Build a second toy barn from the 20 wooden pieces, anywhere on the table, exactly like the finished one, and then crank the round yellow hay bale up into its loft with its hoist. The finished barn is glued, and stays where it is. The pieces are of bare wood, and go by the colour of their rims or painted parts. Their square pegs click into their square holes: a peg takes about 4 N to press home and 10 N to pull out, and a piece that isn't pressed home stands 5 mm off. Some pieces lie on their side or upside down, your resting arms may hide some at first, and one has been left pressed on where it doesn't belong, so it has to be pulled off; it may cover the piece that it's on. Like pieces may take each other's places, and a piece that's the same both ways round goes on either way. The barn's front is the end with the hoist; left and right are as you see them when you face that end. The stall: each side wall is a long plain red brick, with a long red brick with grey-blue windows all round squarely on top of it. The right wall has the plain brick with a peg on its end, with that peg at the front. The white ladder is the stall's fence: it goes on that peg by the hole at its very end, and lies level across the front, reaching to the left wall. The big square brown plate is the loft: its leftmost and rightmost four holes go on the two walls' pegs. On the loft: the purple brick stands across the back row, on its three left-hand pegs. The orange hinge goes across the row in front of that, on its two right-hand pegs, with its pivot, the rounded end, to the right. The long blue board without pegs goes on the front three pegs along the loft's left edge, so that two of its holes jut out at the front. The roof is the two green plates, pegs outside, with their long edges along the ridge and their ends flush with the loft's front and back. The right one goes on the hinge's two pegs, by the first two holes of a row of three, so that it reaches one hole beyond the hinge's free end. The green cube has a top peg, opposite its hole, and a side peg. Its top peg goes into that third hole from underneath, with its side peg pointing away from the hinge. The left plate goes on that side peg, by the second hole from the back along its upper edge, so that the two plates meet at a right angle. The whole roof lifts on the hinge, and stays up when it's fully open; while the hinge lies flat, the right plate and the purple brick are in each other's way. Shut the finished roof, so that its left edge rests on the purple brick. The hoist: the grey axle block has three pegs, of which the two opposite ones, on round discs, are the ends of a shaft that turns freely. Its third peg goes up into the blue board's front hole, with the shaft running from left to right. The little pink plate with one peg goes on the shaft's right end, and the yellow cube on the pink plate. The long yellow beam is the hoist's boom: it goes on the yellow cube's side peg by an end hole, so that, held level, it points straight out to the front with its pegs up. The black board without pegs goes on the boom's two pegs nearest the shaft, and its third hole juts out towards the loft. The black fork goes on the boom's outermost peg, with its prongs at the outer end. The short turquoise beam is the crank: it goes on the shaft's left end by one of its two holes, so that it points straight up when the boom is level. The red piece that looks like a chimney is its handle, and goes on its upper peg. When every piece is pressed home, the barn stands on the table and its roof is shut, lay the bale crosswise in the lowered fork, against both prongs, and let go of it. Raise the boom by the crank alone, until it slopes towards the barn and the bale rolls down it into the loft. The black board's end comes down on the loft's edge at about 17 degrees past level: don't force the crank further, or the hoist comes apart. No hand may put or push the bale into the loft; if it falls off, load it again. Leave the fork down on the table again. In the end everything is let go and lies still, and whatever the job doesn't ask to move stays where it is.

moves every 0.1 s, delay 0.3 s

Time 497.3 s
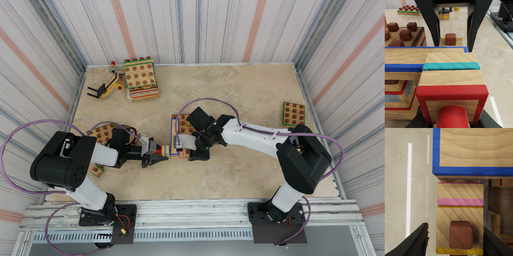C559 R499694333457590497497502600042 L478693334597524503503500400030

R501488503501500503500
R510479501500499501500
R512471501
R511463502502500503500
R505459502503500505500
R503461502503500506500
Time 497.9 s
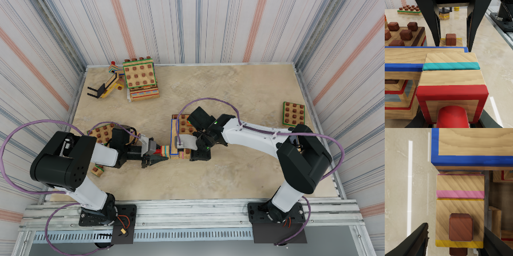C559 R502694333459591496497504600042 L478693334597524503503500400030

R503463504502502504500
R505464505501504504500
R511467513500511503500
R518471521499517502500
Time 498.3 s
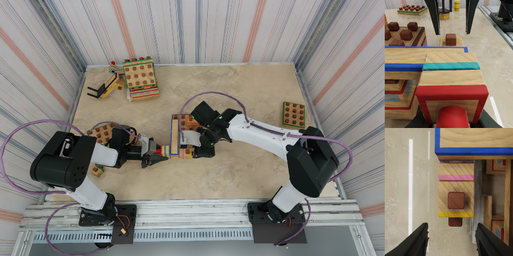C559 R504687334459591497498503600042 L478693334597524503503500400030

R524478527497523501516
R528483529497526500516
R530488528497527499509
R531490527497528498500
